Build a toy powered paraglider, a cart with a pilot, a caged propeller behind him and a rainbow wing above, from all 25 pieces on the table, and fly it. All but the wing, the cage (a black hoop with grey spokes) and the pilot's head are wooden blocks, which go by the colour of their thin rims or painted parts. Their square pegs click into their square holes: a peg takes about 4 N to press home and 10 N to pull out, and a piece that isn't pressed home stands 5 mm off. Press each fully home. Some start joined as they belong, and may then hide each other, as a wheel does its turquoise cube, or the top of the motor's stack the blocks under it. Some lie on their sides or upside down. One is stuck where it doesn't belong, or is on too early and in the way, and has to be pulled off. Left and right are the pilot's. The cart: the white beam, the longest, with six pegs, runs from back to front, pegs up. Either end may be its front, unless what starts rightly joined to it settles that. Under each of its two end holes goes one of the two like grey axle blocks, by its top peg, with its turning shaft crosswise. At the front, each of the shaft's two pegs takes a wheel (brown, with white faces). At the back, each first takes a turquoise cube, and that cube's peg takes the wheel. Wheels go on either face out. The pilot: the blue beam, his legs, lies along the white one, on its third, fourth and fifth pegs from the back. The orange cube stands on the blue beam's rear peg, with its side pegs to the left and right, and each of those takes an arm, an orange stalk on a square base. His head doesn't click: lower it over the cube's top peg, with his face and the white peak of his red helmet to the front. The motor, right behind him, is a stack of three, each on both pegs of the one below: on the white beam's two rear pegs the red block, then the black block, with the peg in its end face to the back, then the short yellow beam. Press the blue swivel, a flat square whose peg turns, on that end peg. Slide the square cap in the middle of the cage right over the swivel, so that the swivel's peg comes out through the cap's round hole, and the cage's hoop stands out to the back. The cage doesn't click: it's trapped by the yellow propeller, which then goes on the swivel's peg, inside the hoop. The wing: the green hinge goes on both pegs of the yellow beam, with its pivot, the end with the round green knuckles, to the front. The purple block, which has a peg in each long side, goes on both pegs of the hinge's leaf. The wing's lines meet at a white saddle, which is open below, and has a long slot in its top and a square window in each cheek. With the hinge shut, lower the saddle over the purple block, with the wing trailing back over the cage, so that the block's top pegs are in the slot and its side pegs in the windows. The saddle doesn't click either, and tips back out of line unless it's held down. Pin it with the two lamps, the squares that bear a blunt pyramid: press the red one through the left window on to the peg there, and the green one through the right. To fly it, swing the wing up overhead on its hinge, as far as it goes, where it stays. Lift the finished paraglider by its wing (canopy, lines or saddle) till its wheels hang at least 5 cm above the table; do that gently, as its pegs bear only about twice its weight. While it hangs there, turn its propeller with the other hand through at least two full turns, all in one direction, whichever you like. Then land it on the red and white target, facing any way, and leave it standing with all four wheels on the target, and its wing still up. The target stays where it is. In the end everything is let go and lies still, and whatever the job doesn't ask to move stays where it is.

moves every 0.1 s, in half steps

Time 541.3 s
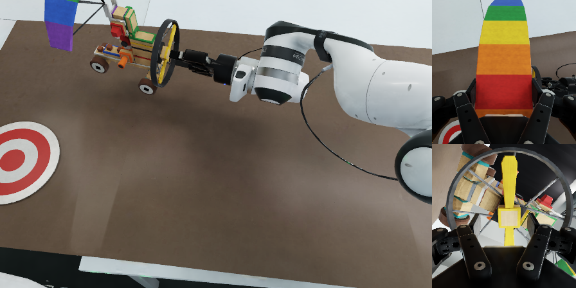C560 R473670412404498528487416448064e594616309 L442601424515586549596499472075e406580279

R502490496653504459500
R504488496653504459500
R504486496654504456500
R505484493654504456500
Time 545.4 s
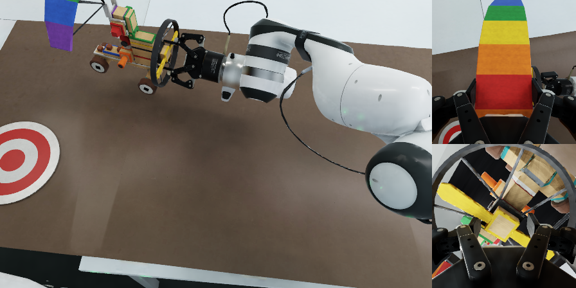C560 R465668414404496529473553420064e585618307 L442601424515586549596499472075e406580279

R508500497352492543500
R508502497352490543500
R508502495391490531500
R505502493391490531500
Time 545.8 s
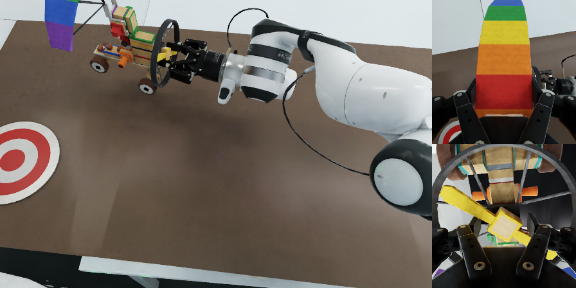C560 R465668414405496530471485405064e586619308 L442601424515586549596499472075e406580279

R503502494379490534500
R503502492361490540500
R503500492352490543500
R503500492350488545500
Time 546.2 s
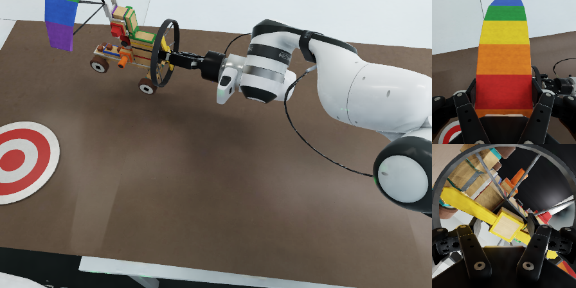C560 R465668414405496530481431431064e587620309 L442601424515586549596499472075e406580279

R505500491348488545500
R507500493348488545500
R507498493350490543500
R507498493391492531500
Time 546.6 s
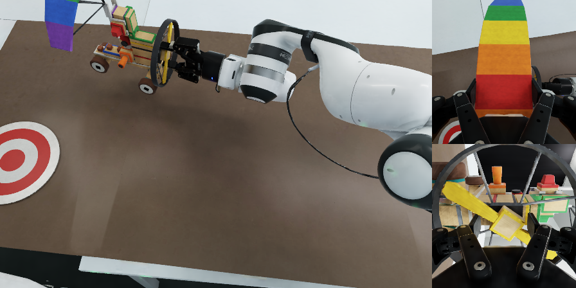C560 R465668414405497530506400507064e589620310 L442601424515586549596499472075e406580279

R505498493434492519500
R505498491469494509500
R515500488484494504500
R525500485490494503500
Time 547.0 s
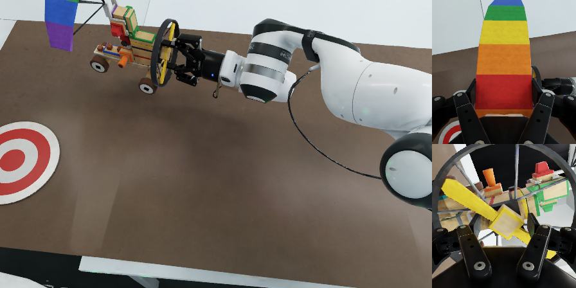C560 R466668414405497530511404524064e590620310 L442601424515586549596499472075e406580279

R530500483492494501500
R532500479492494501500
R532498475494492501500
R529496471496492500500
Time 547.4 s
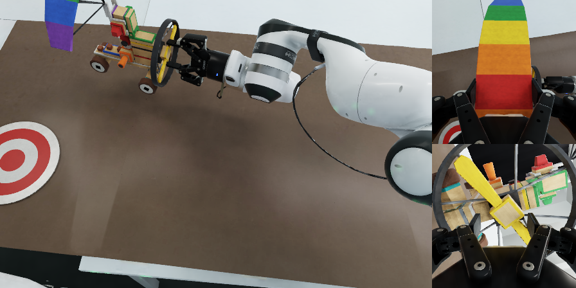C560 R469669416405497531512404526064e592620310 L442601424515586549596499472075e406580279

R529494467496492500500
R528492463496492500500
R522488464498490500500
R518486464498490500500
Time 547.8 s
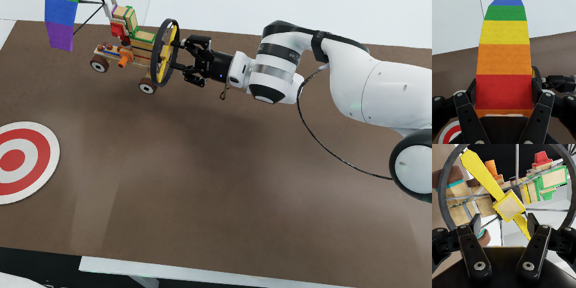C560 R471670416405496532513405527064e593620311 L442601424515586549596499472075e406580279

R515484464500490498500
R513484465500492498500
R510486463500492498500
R511486465500492498500
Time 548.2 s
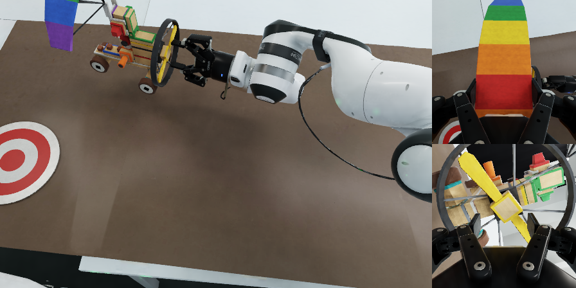C560 R472669415405496531513405527064e594619310 L442601424515586549596499472075e406580279

R511492467498492498500
R507502471498492496500
R504510478496494498500
R499512488
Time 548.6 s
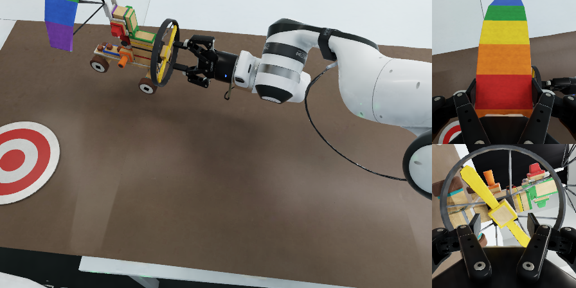C560 R473667411404497528511404527064e596616309 L442601424515586549596499472075e406580279

R496508496
R496504502
R497500506
R497498506
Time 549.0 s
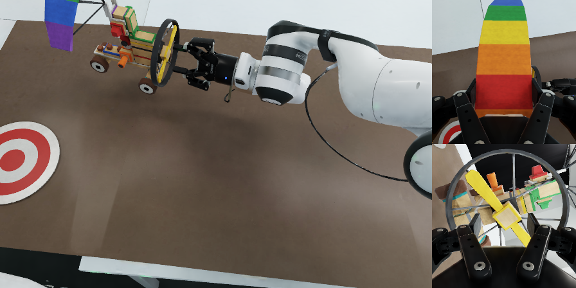C560 R473668410404497528511405528064e596615309 L442601424515586549596499472075e406580279

R497498508
R497498508
R497498508
R497500508
R497500506
R496502504
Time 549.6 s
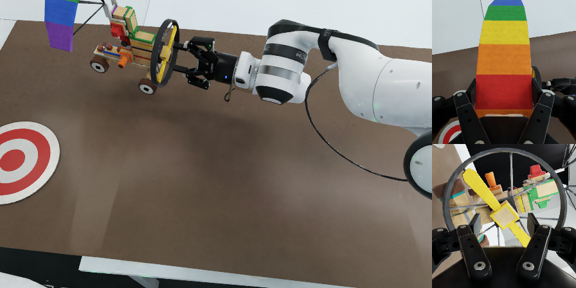C560 R473668411404497528511405528064e596615309 L442601424515586549596499472075e406580279

R496504504
R496504504
R496504502
R496504502
R496502500
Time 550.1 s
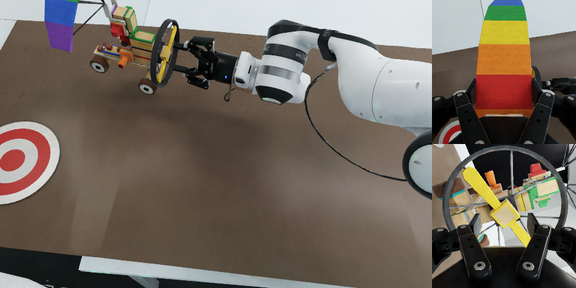C560 R473668411404497528511405528064e596616309 L442601424515586549596499472075e406580279

hold
hold
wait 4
R523502494
R545502487
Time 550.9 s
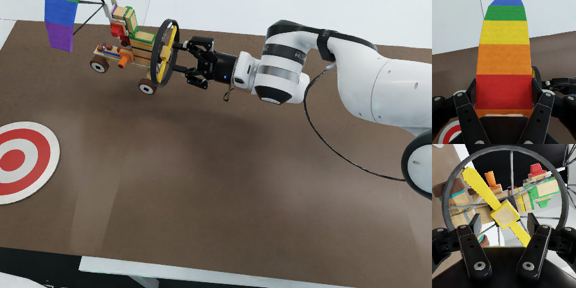C560 R473668411404496528512405528064e596616309 L442601424515586549596499472075e406580279

R560504482
R572502475
R559498470 L491498495
R541494470 L483498490
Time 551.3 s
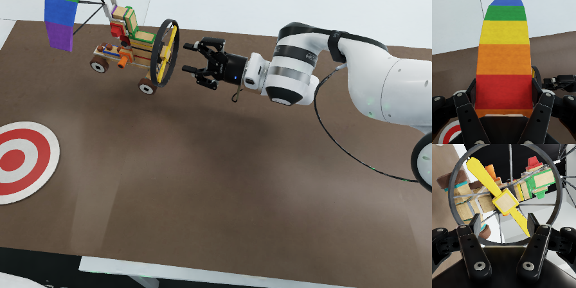C560 R480669412404495528513405529064e600615309 L441601424515586549596499472075e406580279

R525492469504498496500 L472498479500504500490
R515492470504498496500 L461500472500506500490
R513494473504500496500 L452500461500512498490
R514494475504500496500 L447502453500514498490
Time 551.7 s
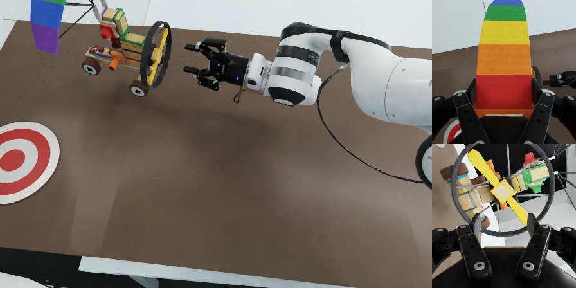C560 R481669411404496528513405529064e601614308 L435600421515586548596500471075e405579275

R514496478 L443502449500516498490
R512498483 L442502446500518498490
R509502489 L444504445500518496490
R504502496 L446504445500518496490
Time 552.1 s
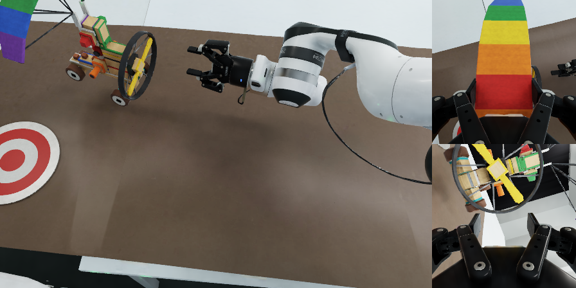C560 R483668408404498527510404528064e602611306 L425600414518586547593500464075e402578268

L446504447500518496490
R497500506 L448504447500520496490
R495498509 L449502449500520496490
R497498508 L449502449502520496490
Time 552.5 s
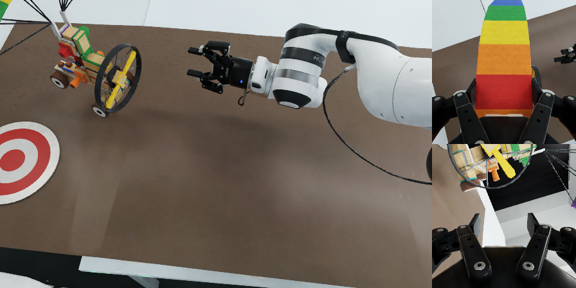C560 R483668408404497528511405528064e602610306 L415601406522587544590499456075e399578261

R497500506 L449502451502518496490
R497500506 L451502451502518496490
R497500506 L453502450502518496490
R497500506 L453502450502520496490
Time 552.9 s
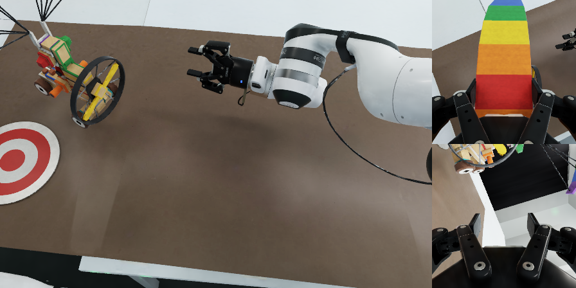C560 R483668408404497528511405528064e602610306 L406601399525587542586499450075e397578256

R497500506 L453500450502520496490
R497500506 L453500452502520496490
R497502506 L453500452502518496490
R496504504 L453500454502518496490
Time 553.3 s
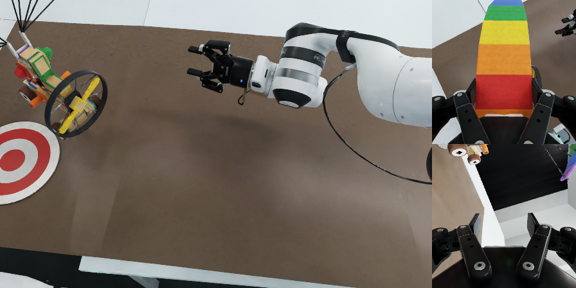C560 R483668408404497528511405528064e602610306 L396602392529587539582499443075e395579252

R496504504 L455500454502518496490
R496504502 L455500454504518496490
R496504502 L455500454503520494490
R496504500 L455500454503520494490
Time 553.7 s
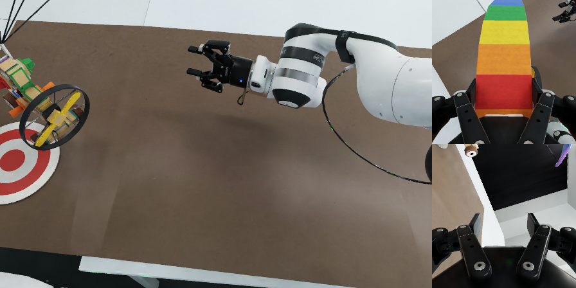C560 R483668408404497528512405528064e602611306 L387603386531587537578499437075e393580249

L455502454503520494490
L457502456504518496490
L458502458504518496490
L460502458504518496490
